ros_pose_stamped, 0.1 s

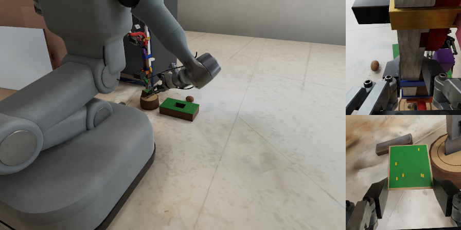R 299 -72 167, 2 80 -59, 92 -25 -30, 53. L 431 13 397, -9 -85 -52, -99 11 -2, 24. Camera -670 -640 755, 76 33 -56, 40 -92 0
right_pose: {position: {x: 0.2992, y: -0.0725, z: 0.1670}, orientation: {x: -0.746, y: -0.490, z: -0.258, w: 0.369}}
right_gripper: {position: 0.0530}
left_pose: {position: {x: 0.4312, y: 0.0127, z: 0.3973}, orientation: {x: 0.576, y: -0.653, z: 0.334, w: 0.362}}
left_gripper: {position: 0.0240}

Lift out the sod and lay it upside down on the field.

right_pose: {position: {x: 0.2994, y: -0.0725, z: 0.1672}, orientation: {x: -0.746, y: -0.491, z: -0.258, w: 0.368}}
right_gripper: {position: 0.0122}
left_pose: {position: {x: 0.4325, y: 0.0130, z: 0.3931}, orientation: {x: 0.576, y: -0.653, z: 0.334, w: 0.361}}
left_gripper: {position: 0.0000}
